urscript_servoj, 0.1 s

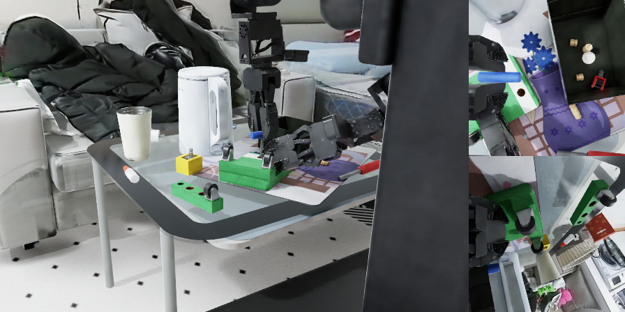R joints 11 -38 64 -104 48 20 -19, 237 0 48, 70 60 -39, 54 -9 84, 0. L joints -79 4 -108 -89 75 70 0, 312 -34 83, -3 -3 -100, -100 0 3, 17. Camera -527 573 387, 80 -50 -33, -53 -85 0
servoj([0.1840, -0.6695, 1.1095, -1.8118, 0.8349, 0.3466, -0.3230]) # right
rq_move(255) # right
servoj([-1.3713, 0.0753, -1.8798, -1.5538, 1.3047, 1.2247, -0.0037]) # left
rq_move(202) # left

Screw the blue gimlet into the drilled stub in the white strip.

servoj([0.1843, -0.6673, 1.1100, -1.8021, 0.8322, 0.3495, -0.3182]) # right
servoj([-1.3701, 0.0764, -1.8779, -1.5538, 1.3053, 1.2260, -0.0031]) # left
rq_move(255) # left
